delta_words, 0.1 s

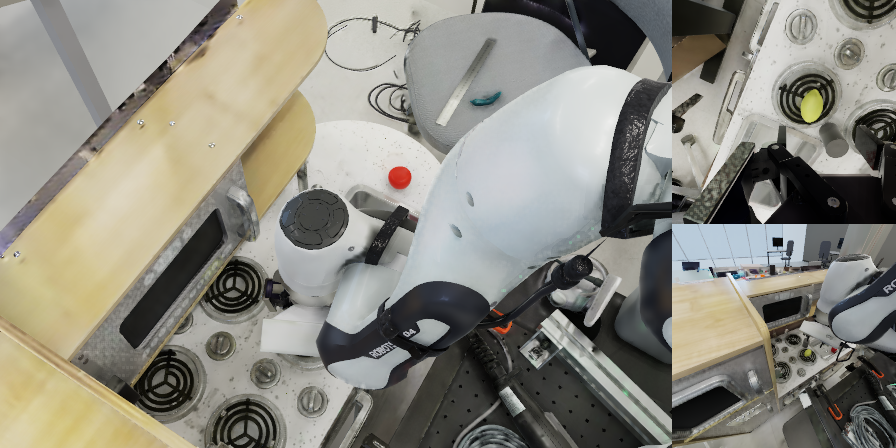R -35 868 351, -3 99 11, -100 -4 7, 65. Camera 1054, 0 86 50, 100 0 0

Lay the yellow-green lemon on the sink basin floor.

R left 9 down 30 away 8 tipaway 2 cw 4 tipright 1 close 1
